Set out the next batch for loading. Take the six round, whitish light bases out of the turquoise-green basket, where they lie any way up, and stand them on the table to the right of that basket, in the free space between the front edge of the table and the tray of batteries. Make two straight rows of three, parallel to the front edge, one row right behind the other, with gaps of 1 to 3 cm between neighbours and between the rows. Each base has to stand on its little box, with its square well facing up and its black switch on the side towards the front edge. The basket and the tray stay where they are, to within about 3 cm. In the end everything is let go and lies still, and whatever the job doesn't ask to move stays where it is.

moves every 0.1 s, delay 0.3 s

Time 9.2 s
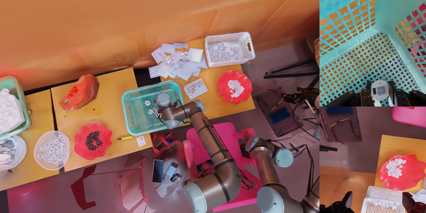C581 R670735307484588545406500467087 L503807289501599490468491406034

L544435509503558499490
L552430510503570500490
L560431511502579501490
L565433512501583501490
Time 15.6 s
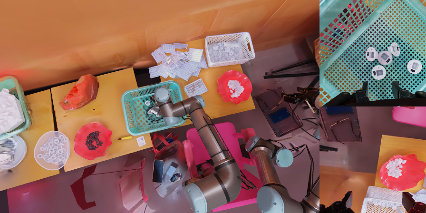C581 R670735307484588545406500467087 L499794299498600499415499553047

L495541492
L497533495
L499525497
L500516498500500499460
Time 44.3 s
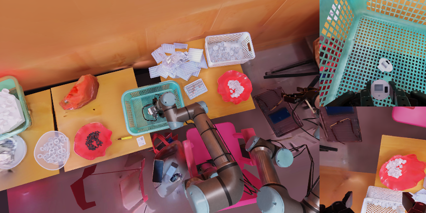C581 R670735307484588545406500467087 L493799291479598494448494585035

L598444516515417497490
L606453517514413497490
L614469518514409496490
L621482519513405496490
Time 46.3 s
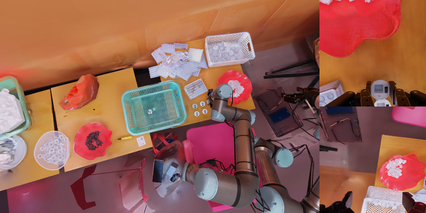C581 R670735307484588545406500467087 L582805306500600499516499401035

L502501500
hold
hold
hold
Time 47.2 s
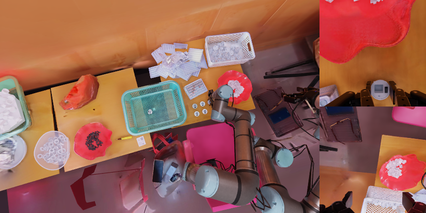C581 R670735307484588545406500467087 L585809306501600499524499403035

L500492500
L493480499
L487468499500502499500
L469456497499504496500
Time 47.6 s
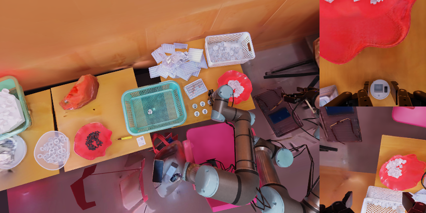C581 R670735307484588545406500467087 L585809306501600499524499403042

L453448495499506493500
L434442492498509490500
L420439490498511488500
L411438488498512487500
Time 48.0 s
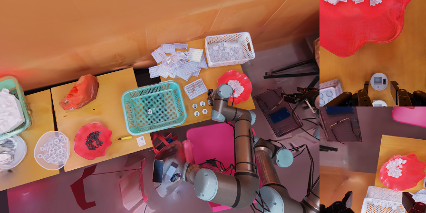C581 R670735307484588545406500467087 L582803305502600498523498403042

L405439487499513486500
L400447486499513485500
L397456486500514485500
L392469485500514485500
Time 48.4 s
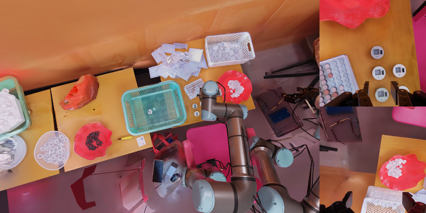C581 R670735307484588545406500467087 L565789303511599495514494401042

L389480485500513485500
L388493484501513485500
L387503484501513484500
L389517484501513484500
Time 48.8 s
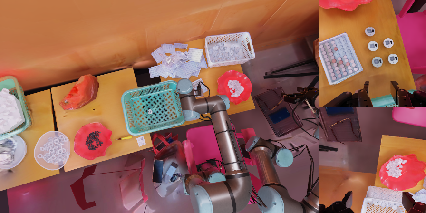C581 R670735307484588545406500467087 L540778301523597493502492400042

L391528484502513484500
L393538485502512484500
L395546485502512484500
L401548486503511485505
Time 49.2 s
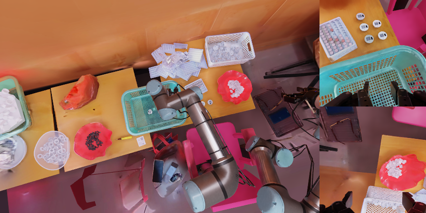C581 R670735307484588545406500467087 L514778298534593490490493401042

L406549486503511485505
L423541488503509488505
L439533490502507490505
L460522493501505494500
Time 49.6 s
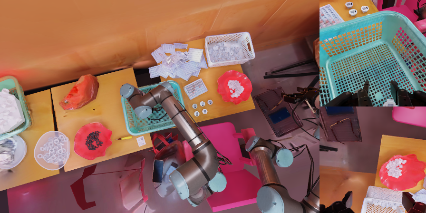C581 R670735307484588545406500467087 L491787295544589487480495402042

L476513495501503496500
L487507497
L493503498
L496501499
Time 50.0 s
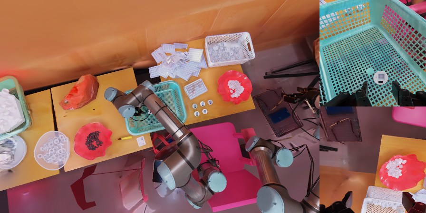C581 R670735307484588545406500467087 L473797293552584485473500404047

L498500499
hold
hold
hold
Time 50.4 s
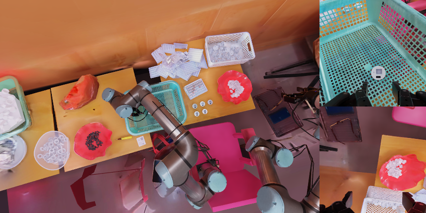C581 R670735307484588545406500467087 L471798292553583485472501404047

L505503498499500501500
L511506497
L521514495497501502500
L529520493497501503500
L529524493497501503500
L527526493498501502500
L520521494
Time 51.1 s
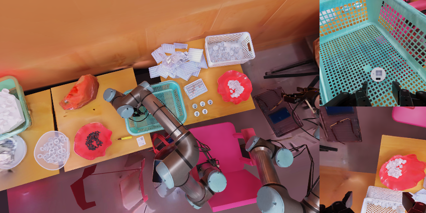C581 R670735307484588545406500467087 L472799292553583485472500404047

L514517496
L509511497500500501460
L505506498500500501460
L503503499500500501460
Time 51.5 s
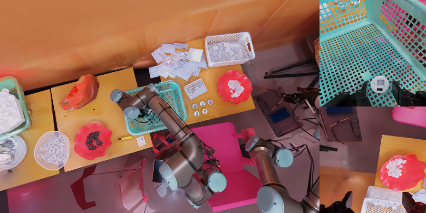C581 R670735307484588545406500467087 L479806290551584482471497404047

hold
L501500500500500500461
L500500500500500500466
L500500500500500500466
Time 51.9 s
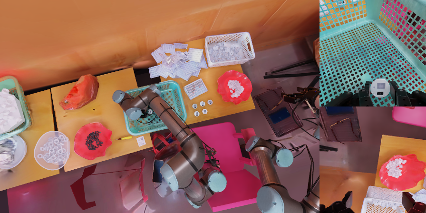C581 R670735307484588545406500467087 L481808289551584482471497404039

L500500500500500500466
L500496500
L500492500
L505479500498497501490
L509467500497495503490
L524451501493487507490
L536440502489479510490
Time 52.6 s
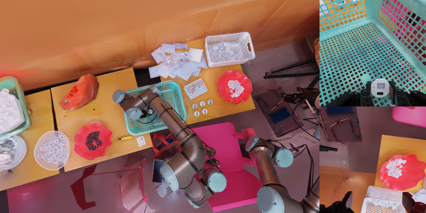C581 R670735307484588545406500467087 L481807289551584482471497404034

L553433502485470514490
L566431501481464517490
L579439501480459519490
L588449502480456520490
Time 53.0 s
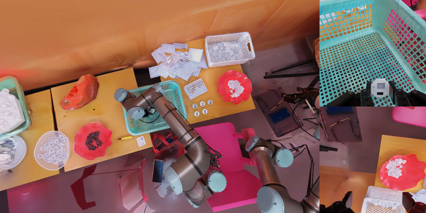C581 R670735307484588545406500467087 L484799289549585482478493403034

L597465502481454521490
L603479502482452521490
L608489502483452521490
L610495502484451521490
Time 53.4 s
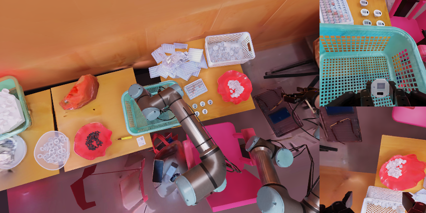C581 R670735307484588545406500467087 L501783290542589482510476403034

L612498502486451520490
L613499502487450520490
L610505502488450520490
L608511501489449520490
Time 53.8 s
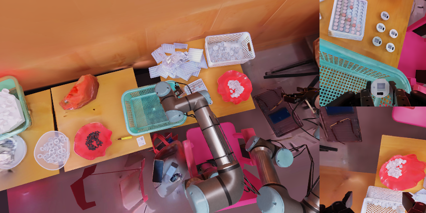C581 R670735307484588545406500467087 L529778291531594483556468423034

L601527501491449521490
L595541501492449521490
L586557501494449520490
L579568501495450520490
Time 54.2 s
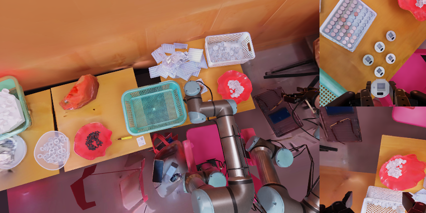C581 R670735307484588545406500467087 L556779291521596484586474456034

L565568501497457517490
L554564500498464514490
L537553500498475510490
L524542500499483506490
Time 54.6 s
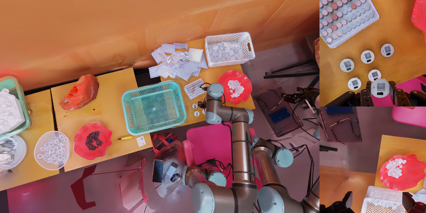C581 R670735307484588545406500467087 L577791292511598485599489498034

L513529500499490504490
L507520500500495502490
L503512500
L501507500
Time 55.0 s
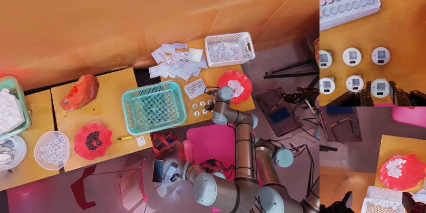C581 R670735307484588545406500467087 L588805292505599485598498522034

L500504500
L500503500
hold
hold
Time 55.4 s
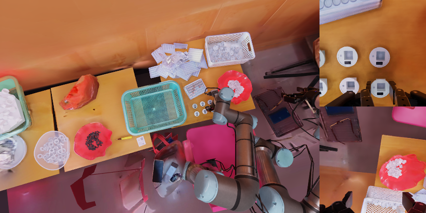C581 R670735307484588545406500467087 L589808292504599485597499525034

hold
hold
hold
L500499500500500500514
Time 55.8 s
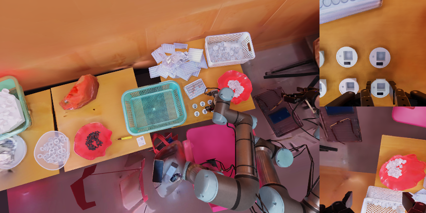C581 R670735307484588545406500467087 L589809292504599485597499525034

L500498500500500500508
L500498500500500500508
L500498500500500500508
L500494500500500500508
L500491500
